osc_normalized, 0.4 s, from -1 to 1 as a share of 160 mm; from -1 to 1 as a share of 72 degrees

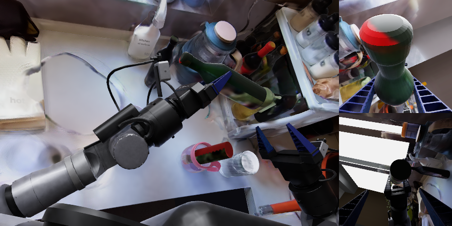R 332 -150 293, 67 72 18, 24 1 -97, 103. L 411 23 304, 80 -54 26, -37 -11 92, 65. Camera 63 243 709, 44 -25 -86, 19 -91 36

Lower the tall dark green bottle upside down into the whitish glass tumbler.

[0.138, 0.226, 0.060, -0.022, -0.061, 0.014, -0.99, -0.009, 0.027, 0.065, -0.067, 0.018, 0.033, 0.53]
